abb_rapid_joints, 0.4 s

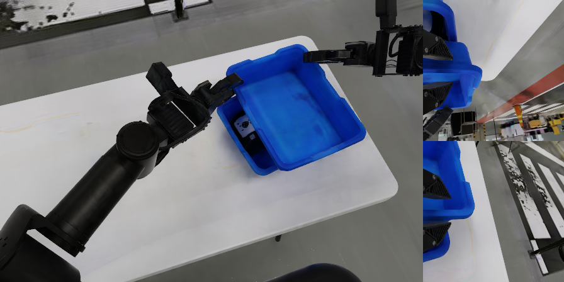R joints -51 -53 35 -53 -71 51 29, 619 -423 159, 64 46 -61, 11 -85 -52, 33. L joints -55 8 -65 -65 124 13 21, 595 -198 159, 49 -74 -46, 5 -50 87, 33. Camera 129 8 826, 44 -14 -89, -30 -95 0
T_ROB_R: MoveAbsJ [-51.3,-52.9,35.4,-53.0,-70.7,51.2,29.0], vmax, fine, tool0;
T_ROB_R: g_MoveTo 33.4;
T_ROB_L: MoveAbsJ [-54.6,8.5,-65.4,-64.8,123.9,12.9,20.7], vmax, fine, tool0;
T_ROB_L: g_MoveTo 32.6;

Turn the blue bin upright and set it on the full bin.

T_ROB_R: MoveAbsJ [-51.3,-53.0,35.2,-53.0,-70.8,51.3,29.0], vmax, fine, tool0;
T_ROB_R: g_MoveTo 33.6;
T_ROB_L: MoveAbsJ [-54.7,8.5,-65.5,-64.4,123.7,12.9,20.5], vmax, fine, tool0;
T_ROB_L: g_MoveTo 34.1;
